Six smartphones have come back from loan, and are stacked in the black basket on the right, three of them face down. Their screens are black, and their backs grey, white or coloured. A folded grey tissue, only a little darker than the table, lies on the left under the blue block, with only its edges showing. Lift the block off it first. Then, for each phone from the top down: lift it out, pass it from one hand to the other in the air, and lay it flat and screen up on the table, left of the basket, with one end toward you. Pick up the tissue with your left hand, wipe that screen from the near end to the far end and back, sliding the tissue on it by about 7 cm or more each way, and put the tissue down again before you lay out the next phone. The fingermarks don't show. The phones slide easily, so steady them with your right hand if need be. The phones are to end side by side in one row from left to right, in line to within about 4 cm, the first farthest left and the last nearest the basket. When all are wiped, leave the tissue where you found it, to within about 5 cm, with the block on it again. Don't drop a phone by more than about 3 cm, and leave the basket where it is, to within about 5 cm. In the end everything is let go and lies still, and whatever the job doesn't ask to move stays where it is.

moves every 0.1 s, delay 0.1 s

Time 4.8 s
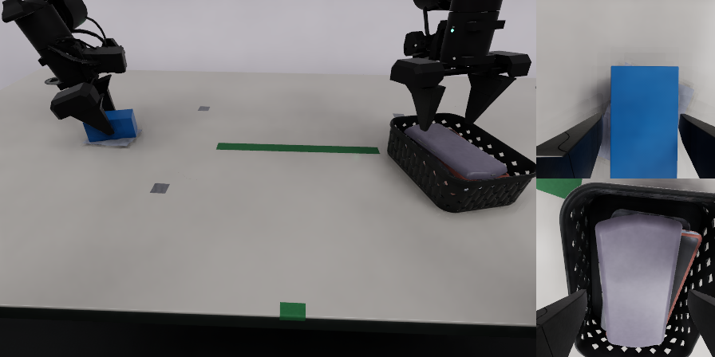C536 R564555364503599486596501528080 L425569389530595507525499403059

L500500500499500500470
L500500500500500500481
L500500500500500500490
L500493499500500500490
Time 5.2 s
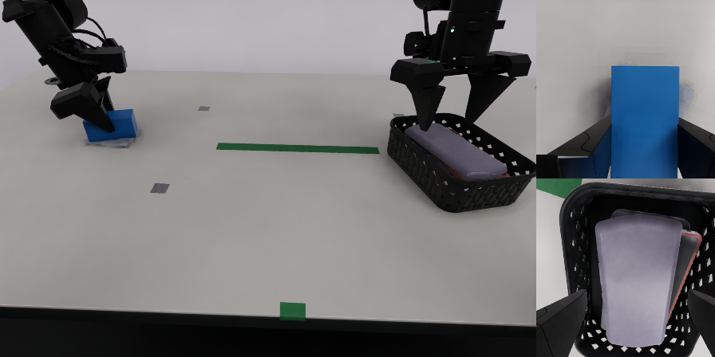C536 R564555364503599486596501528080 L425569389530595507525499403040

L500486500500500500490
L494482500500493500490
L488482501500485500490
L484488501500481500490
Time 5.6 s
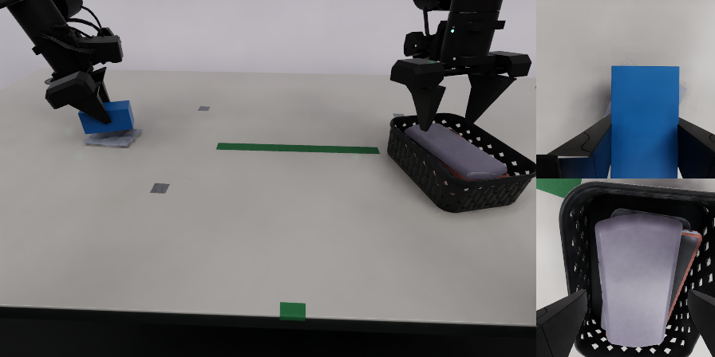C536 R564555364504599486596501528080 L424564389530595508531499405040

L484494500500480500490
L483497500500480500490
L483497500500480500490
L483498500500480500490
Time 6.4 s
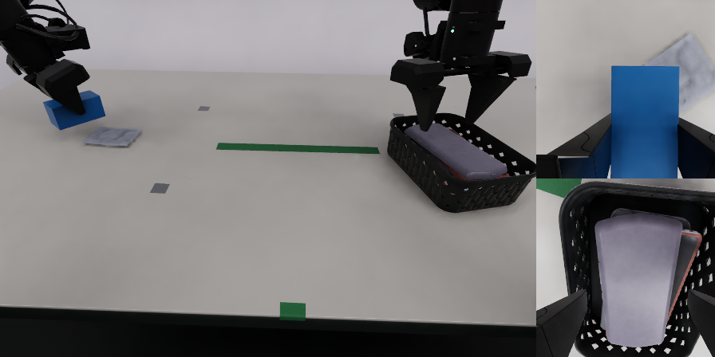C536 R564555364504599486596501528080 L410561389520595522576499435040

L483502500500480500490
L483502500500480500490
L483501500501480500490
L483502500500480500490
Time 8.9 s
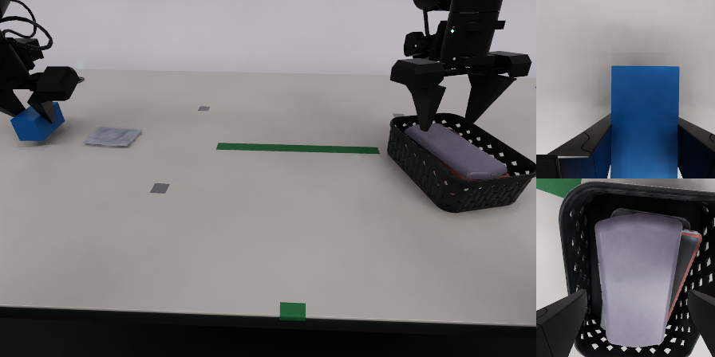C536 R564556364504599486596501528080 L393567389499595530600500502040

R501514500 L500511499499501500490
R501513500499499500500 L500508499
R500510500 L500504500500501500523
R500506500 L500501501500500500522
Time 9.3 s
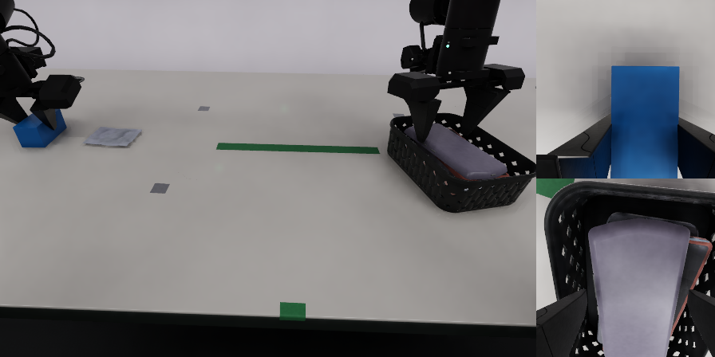C536 R564561364504599485596501529080 L392570388499596529600500502042

R500503501 L500501500500500500517
hold
R500500500500500500478 L500493500500500500519
R500500500501500501478 L500485500500500500518
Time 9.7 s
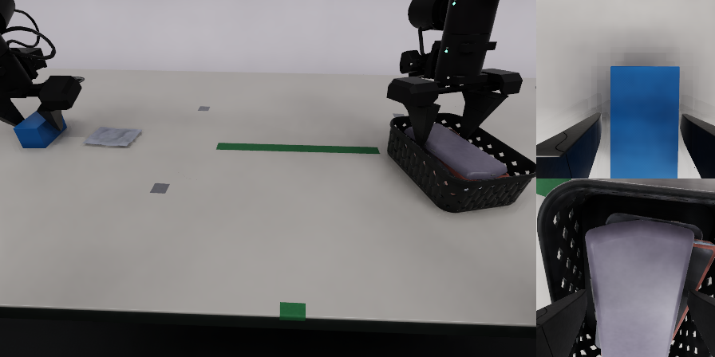C536 R564562364504599485596501529076 L392570388499596529600500501064

R500500500500500500486 L506475498499499497512
R500500500500500500490 L512471495497499495500
R500492500500500500490 L519472493496498492500
R500484499500500500490 L525477491495497490500
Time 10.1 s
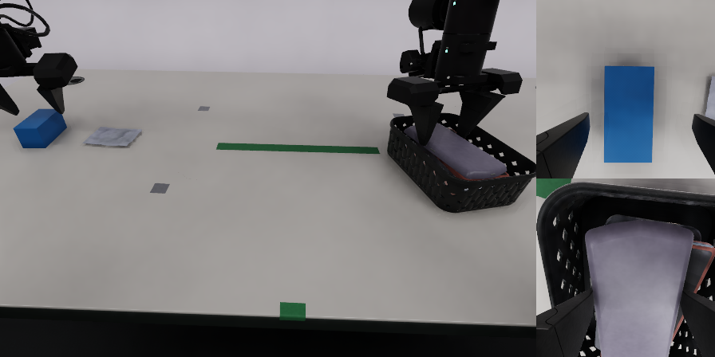C536 R564562365504599485596501529069 L395560387503596527600496502079

R497474499500502502490 L529481489493497488500
R495467500499503504490 L530482489493497488500
R488470499497508509490 L531483488493496487500
R482475498496512513490 L531484488493496487500
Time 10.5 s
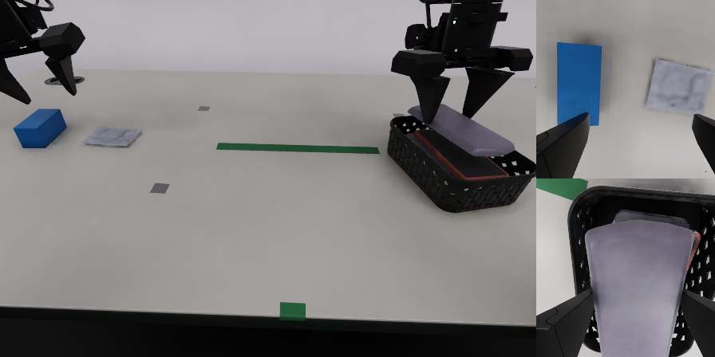C536 R562552364500599484596505526069 L407552383517597519598481508079

R479482496495514515490 L531484488492496487500
R479485497495513515490 L532485488493497487500
R479487498495513515490 L532485488493497487500
R479488498496514515490 L532486488493496487500
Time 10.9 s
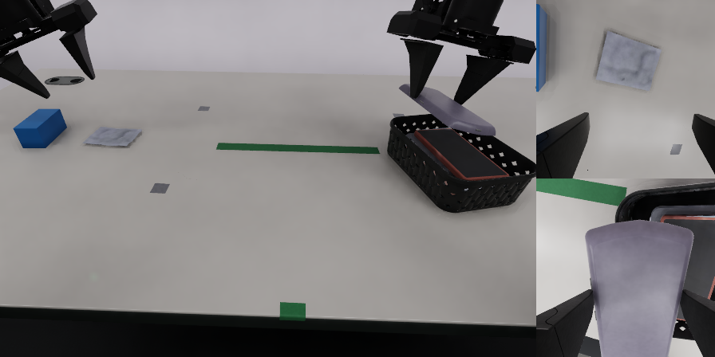C536 R555544364477595480597525507069 L419546378534594510592465516079

R479488497495514515490 L532486488492496487500
R480489497495513515490 L532486488492496487500
R480489498495513516490 L531486488492496487500
R480490498495514515490 L532485488493496487500
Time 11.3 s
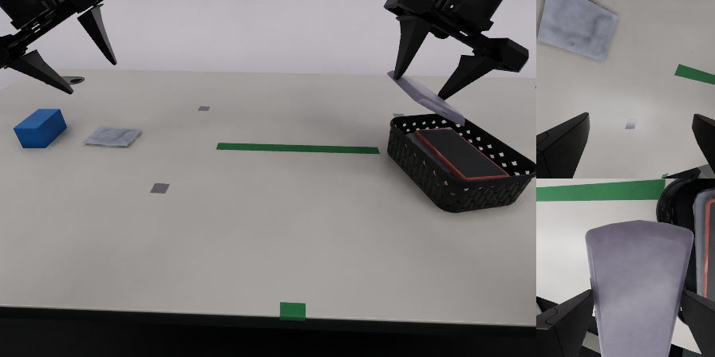C536 R546540363455587480589543487069 L432541373549587503584452526079

R479490498495514515490 L532486488493496487500
R479491498495514515490 L532486488493497487500
R479490498495513516490 L532486488492497487500
R479490498495513516490 L532486488492496486500
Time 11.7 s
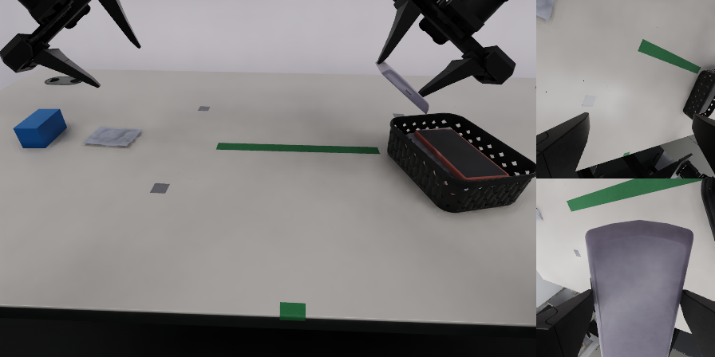C536 R538536362435574485574559467069 L445535369564577498573441535079

R480490498495514515490 L532486488492496487500
R480490498495514515490 L532485487492496487500
R479489498495513515490 L532485487493497487500
R480489498496513516490 L532486488493497486500
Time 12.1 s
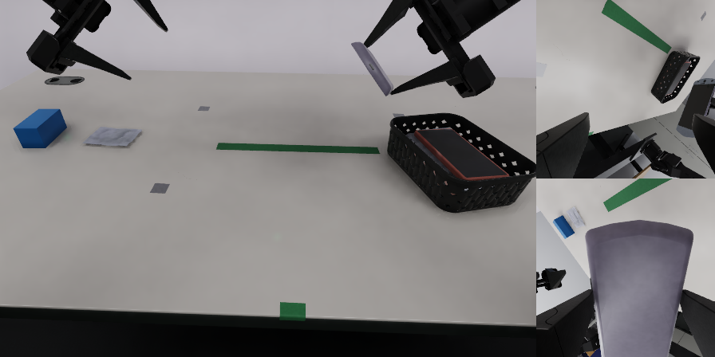C536 R530533362419559496553569450069 L458529364577564494559433546079

R480489498495513516490 L531486488492496487500
R480490498494513515490 L532486488492496487500
R480490498495513515490 L531485488492496487500
R480489498496513515490 L531485488493497487500
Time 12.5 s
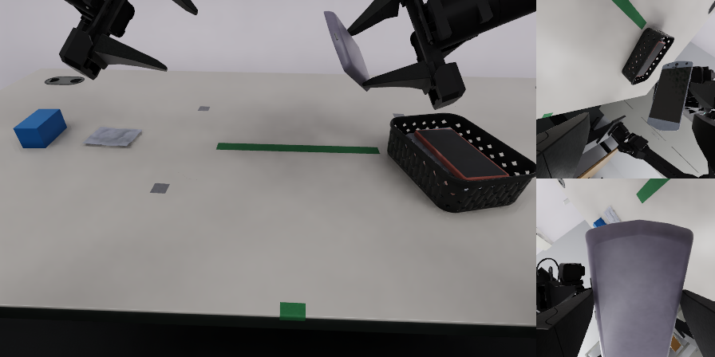C536 R522529361409541509527573437069 L471524359587548493543429556079

R481489498495514516490 L531486488492496487500
R482488499495513515490 L530486489493496487500
R489493499497508509490 L519491493495498492500
R492495499498505507490 L515493494496499494500
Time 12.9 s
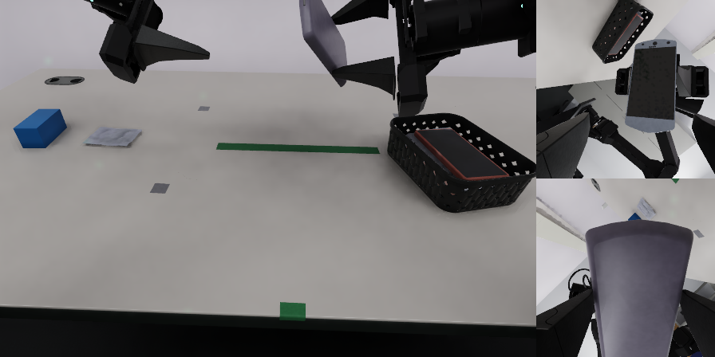C536 R515525361406524524500572430069 L483518355595532495527429565079

R492496499498505507490 L516492494496498493500
R491495498498506507490 L517493493496498493500
R493495499499505505490 L513493495497499494500
R497498500499502502490 L510495496498499495500
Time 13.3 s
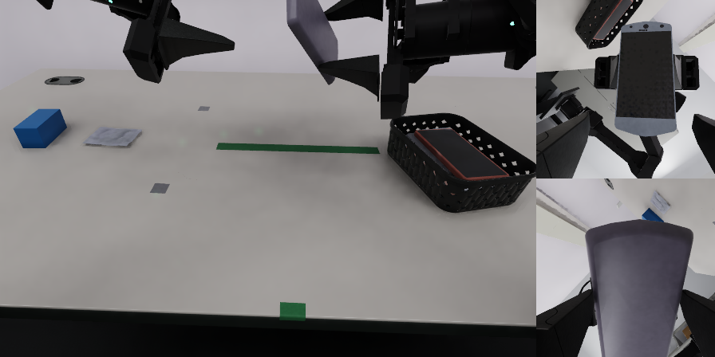C536 R512523361406517531489570429069 L489515353597523496520430569079

L508496497498499496500
L507498497498499498500
L506497498499499498500
L506498499
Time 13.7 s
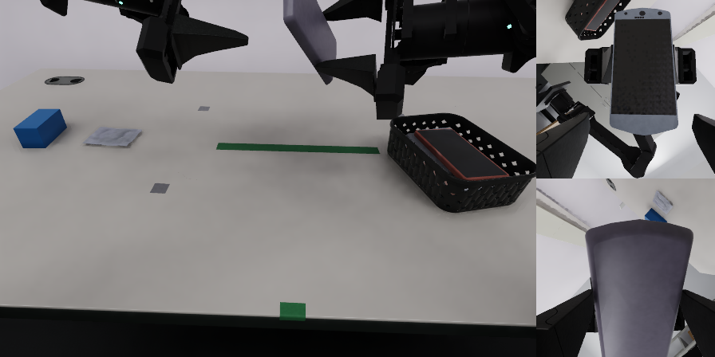C536 R512523361407516532487569428069 L493514352598518497515431571079

L505498498499499498500
L505499498499499498500
L504498498499499498500
L502499499
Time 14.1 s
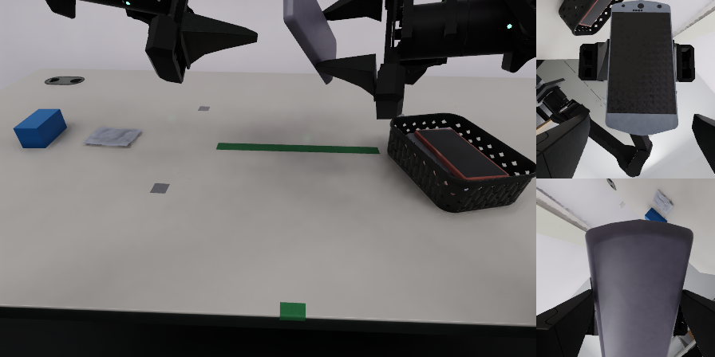C536 R512523361407516532487569428069 L495513351599516498512432572079

hold
hold
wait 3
L506501501500501499500
L511502502
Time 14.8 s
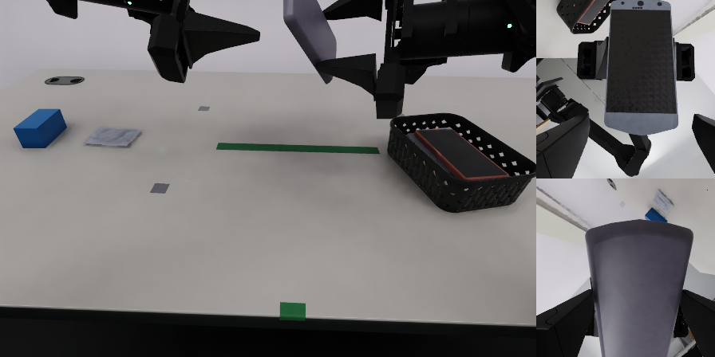C536 R512523361407516532487569428069 L495513351599515498512432572079

L514502502
L514502502500501499500
L512502501
L508500500
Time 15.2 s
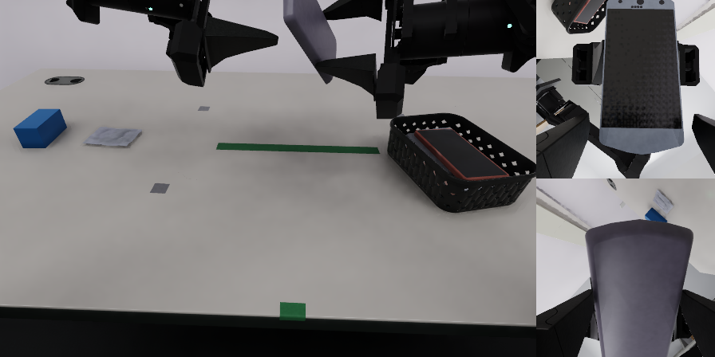C536 R512523361407516532487569428069 L500514352599514497512432572079

L507501500
L506500500
L506500500
L506500499
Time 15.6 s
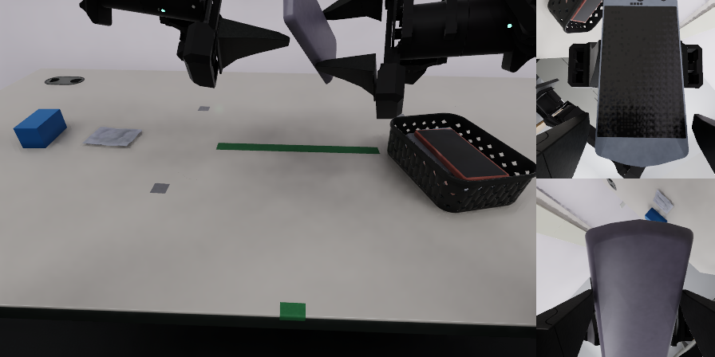C536 R512523361407516532487569428069 L503514352599513496512432572079

L505500500
L504500500
L504500500
L503500499500500500479
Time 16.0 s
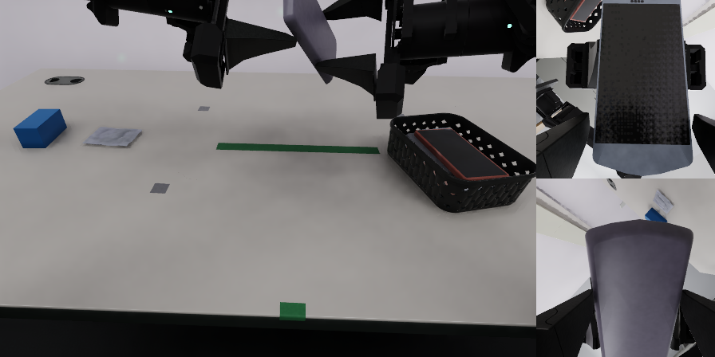C536 R512523361407516532487569428069 L505514352599514496512432572079

L502500499500500500479
L500500500500500500486
L500500500500500500489
L500500500500500500489
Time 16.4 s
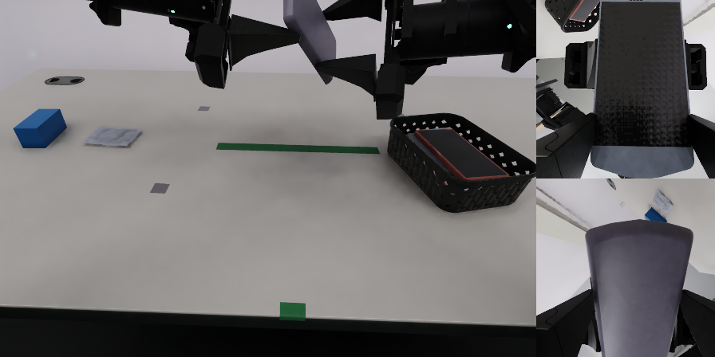C536 R512523361406516532488569428069 L505514351599513496512431572069

L500500500500500500489
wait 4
R500500499500500501514
R501500500500501500511
R500500499501500500509
hold
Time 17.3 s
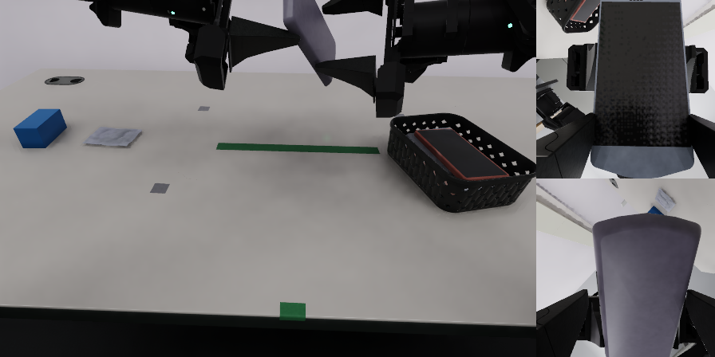C536 R512522361406515532487569429078 L505515351599514496512432572069

R507501498
R515500497
R525502496500497496500 L492501500501500501490
R531504496501494492500 L484503500502501503490
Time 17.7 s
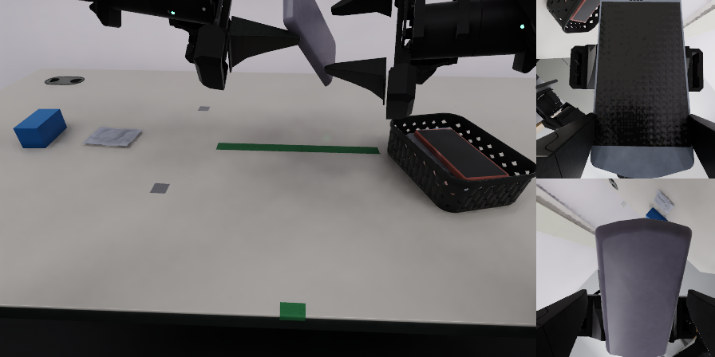C536 R516522360406516532488569429079 L505514352599514496512432572069

R530507497503491488500 L474508499506502508490
R525507500505488486500 L469512497509502511490
R521507501505487485500 L466516495510502513490
R519506501506487485500 L467517495510502514490
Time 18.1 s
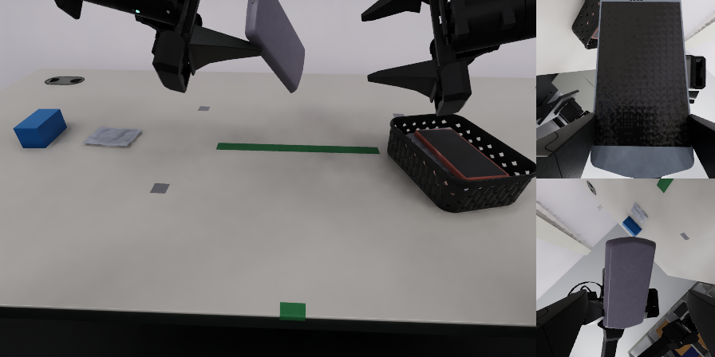C536 R527525359407530519509572431079 L494518351597526496522428566069

R518508502505487485500 L467517495510503515490
R518509502505487484500 L468518495511503515490
R517509502505487484500 L467518495511503516490
R516509503504487484500 L467518495512502516490
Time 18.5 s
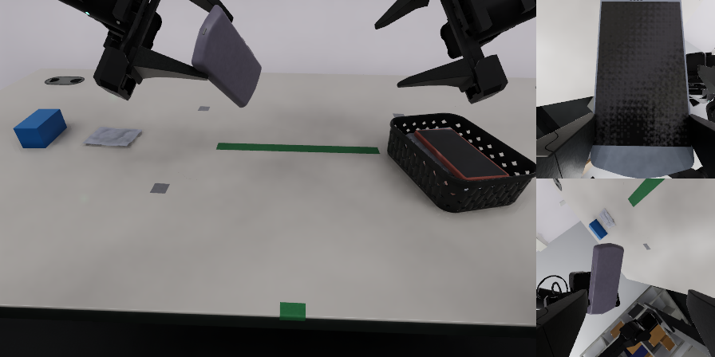C536 R534528360413548505536572441079 L481525349589546497540426554069

R516508503504487485500 L468519495512503516490
R516508503505487485500 L468519495511503516490
R516509503505487485500 L468519495511503516490
R516509503505487485500 L467520494511502516490
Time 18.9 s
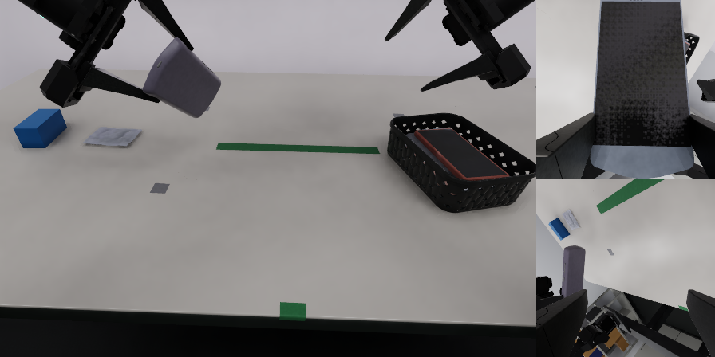C536 R540531361425565493560564453079 L468532347576565502559429540069

R517508503504487484500 L467520494511502516490
R517509503504487484500 L468519495511502516490
R516508504505487484500 L467519495511503516490
R517509503504488485500 L467519495511503516490
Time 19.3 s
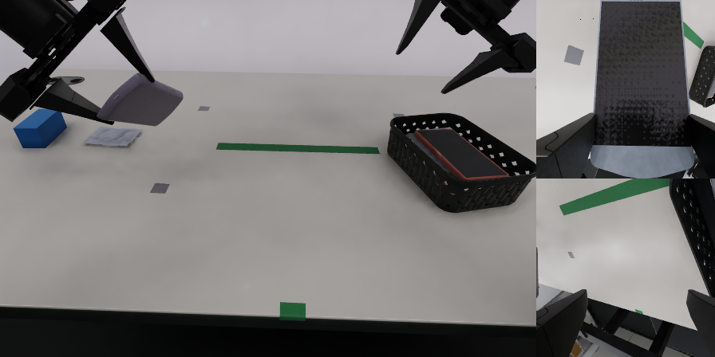C536 R547534362442580485580552469079 L454539345560579511574439527069

R517509504504487485500 L467519495512503517490
R517509503504487485500 L468519495512502517490
R517508503505487484500 L467518495511502516490
R517508504505487484500 L467519495511502516490
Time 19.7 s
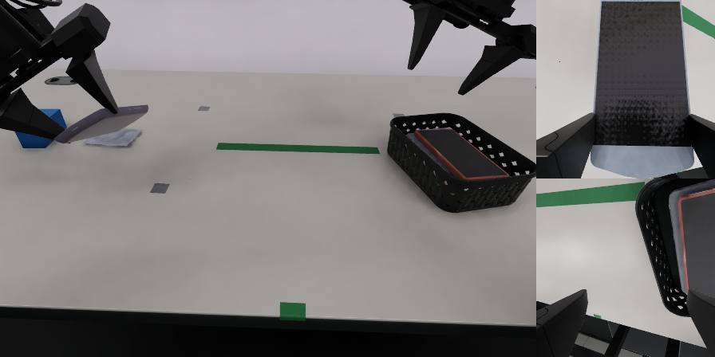C536 R553538363463591481593535488079 L441546343542588523588454515069

R517508505505487485500 L467519495511503516490
R517508504504487485500 L468519496511503516490
R516507504504488485500 L469519496511503516490
R515507504504488485500 L469520495511502516490
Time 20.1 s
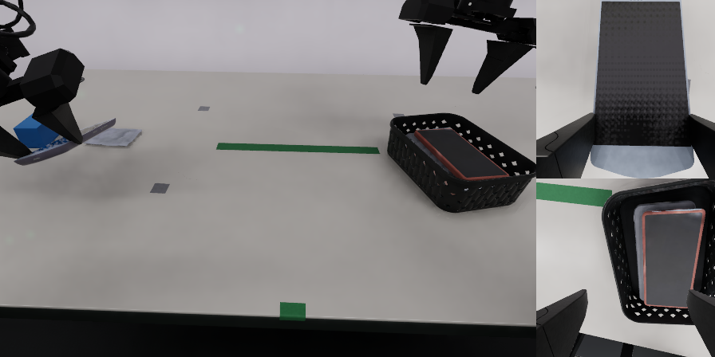C536 R560541364486597482599515507079 L428554341523591535596473506069

R512506503503491489500 L469521496511502515490
R509504502502493492500 L470522496510503515490
R504502502501497496500 L474524496509502513490
R502501501 L478525496508502511490
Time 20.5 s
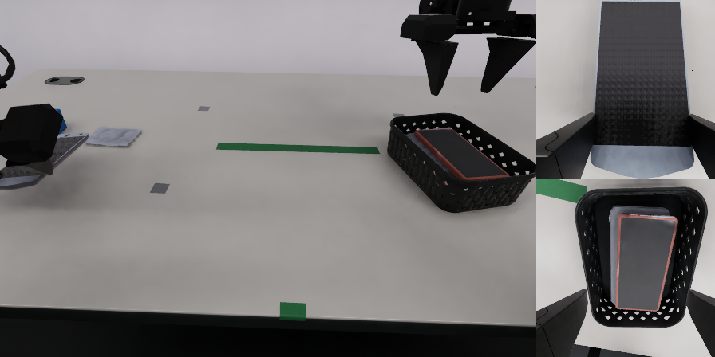C536 R564542365502599485598501519079 L416562339506588547600493500069

L487523497505501506490
L495521499502500502490
L499516499
L499510500
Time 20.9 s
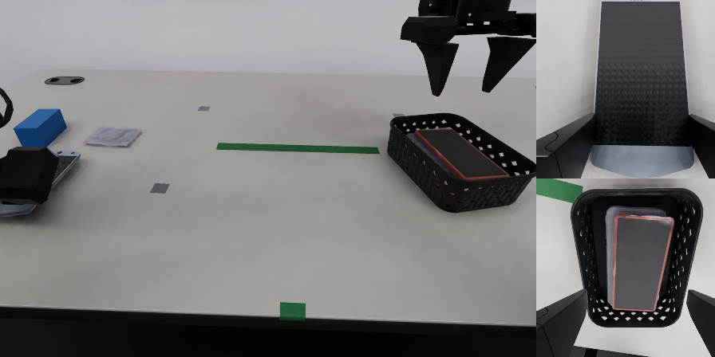C536 R565542365503599485598500519079 L412571339501585553600500498069

L500505500500500500514
L501502499500500500509
L500501499499500500507
hold
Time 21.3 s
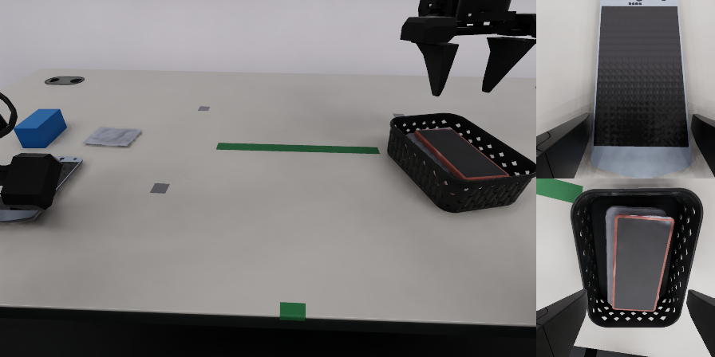C536 R565543365503599485598500519079 L412572339501585553600500498077

L500494499
L500487499
L501480505498496499500
L501476511497491498500
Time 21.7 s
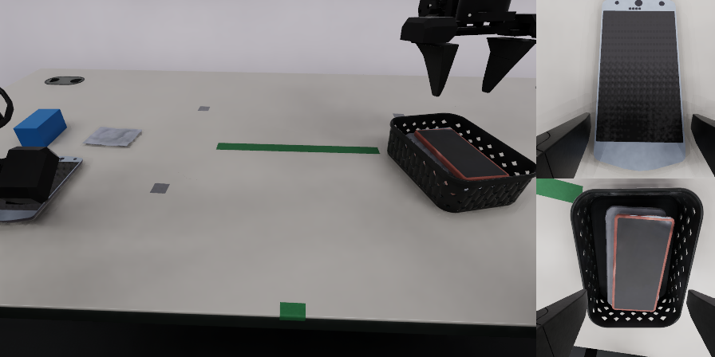C536 R565543365503599485598500519079 L412569339501585552600500499077

L502481517495485496500
L502489520494482495500
L503495522494482495500
L503497521494482495500
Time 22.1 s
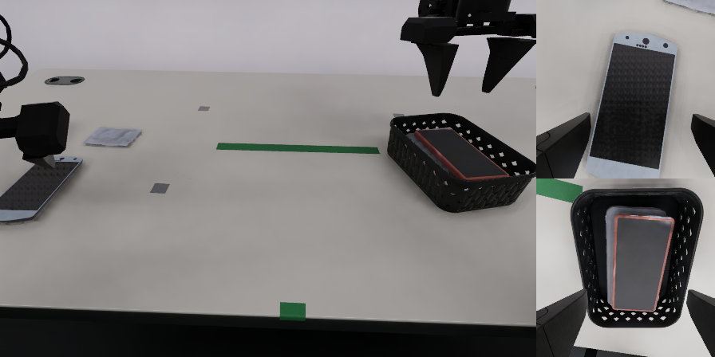C536 R565543365503599485598500519079 L413562346495588547598495519077

L503498521494482495500
L502499521494482494500
L502500522494482495500
L503500522494482495500
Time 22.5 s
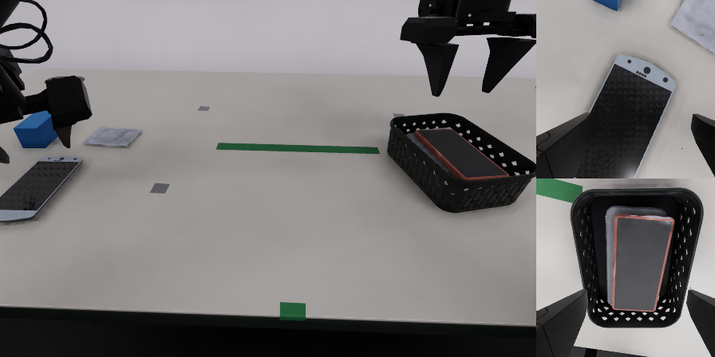C536 R565543365503599485598500519079 L414562355491592538590491543077

L503500522493482495500
L503501521493482494500
L503501522494482495500
L503501521494481495500
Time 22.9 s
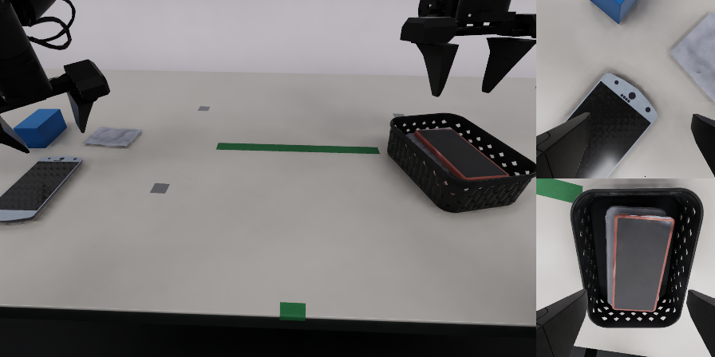C536 R565543365503599485598500519079 L415562364489596527575490565077

L503501522494481495500
L503501521494482495500
L503501521494482495500
L503501521494482494500
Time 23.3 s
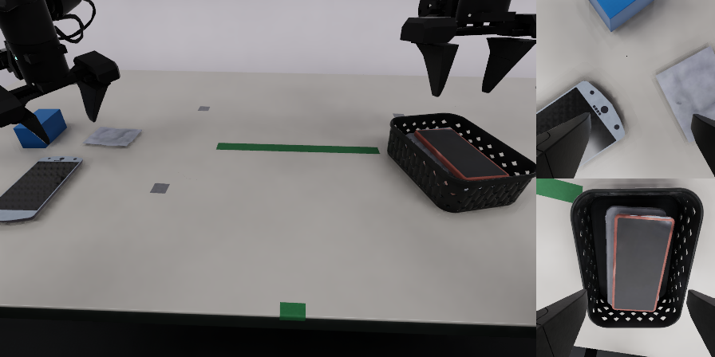C536 R565543365503599485598500519079 L416562373490598517556492583077

L503503521493482494500
L503503521493482495500
L502502513496489497500
L501503510497491497500
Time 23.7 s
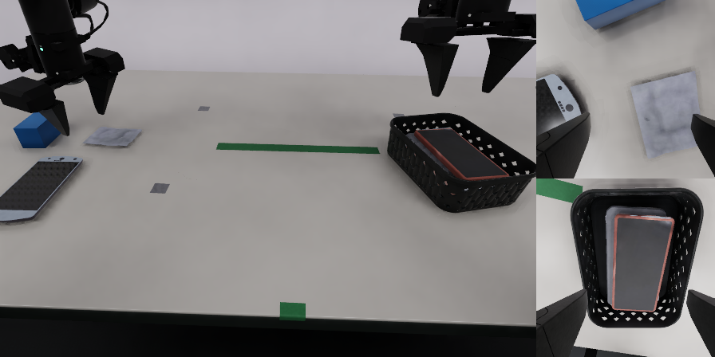C536 R565543365503599485598500519079 L418563381493600507534496594077

L502505511496490497500
L502504513496489497500
L501502508498493498500
L501504505498496498500
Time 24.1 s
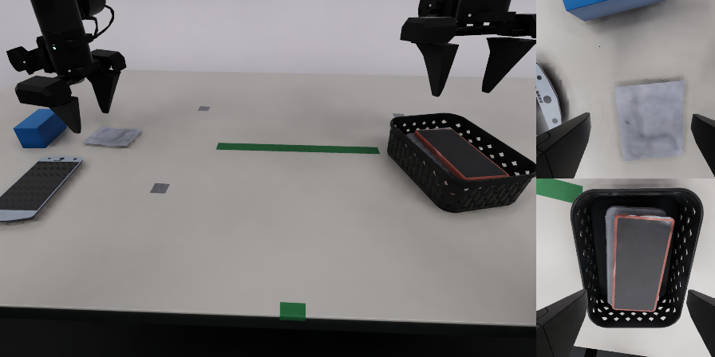C536 R565543365503599485598500519079 L419565385496600502521499598077

L500505504499496499500
L500505503498496499500
L501505503498497499500
L501504504499497499500
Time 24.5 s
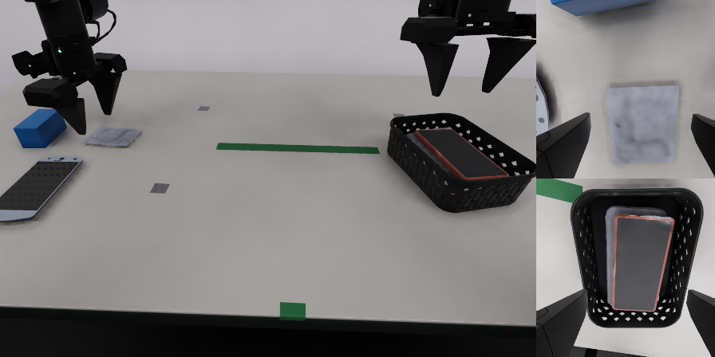C536 R565543365503599485598500519079 L419567387498600501516500599077

L500505502499497499500
L500504502
L500502501
hold
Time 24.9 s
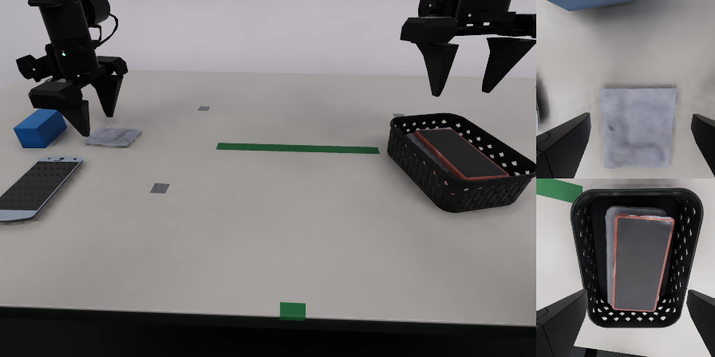C536 R565543365503599485598500519079 L419568388499600500513501599077

hold
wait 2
R500504499 L500505499499499500500
R501507500 L501510499
R502514500500502500500 L502511499500498500500
